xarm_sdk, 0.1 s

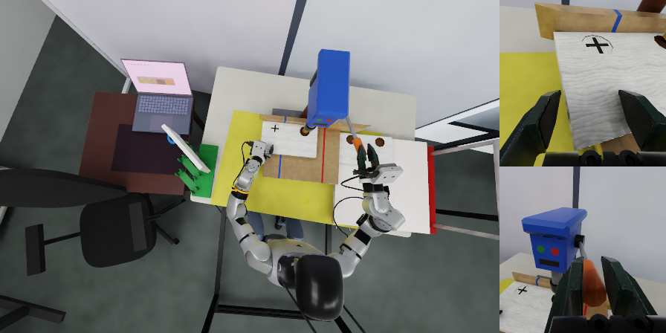R 399 -134 381, 98 20 -2, 20 -98 9, 18. L 448 150 114, 83 -29 -47, -24 -96 17, 61. Camera 234 196 884, 13 2 -99, 12 -99 0
right.set_servo_cartesian([398.8, -133.6, 381.0, 104.0, -84.7, 87.5])
right.set_gripper_position(194)
left.set_servo_cartesian([447.8, 149.8, 114.5, 160.2, -59.7, 3.2])
left.set_gripper_position(647)

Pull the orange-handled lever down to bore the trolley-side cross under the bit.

right.set_servo_cartesian([414.0, -133.0, 411.9, 118.7, -84.3, 72.9])
right.set_gripper_position(167)
left.set_servo_cartesian([444.6, 151.6, 110.3, 160.0, -58.1, 4.0])
left.set_gripper_position(638)
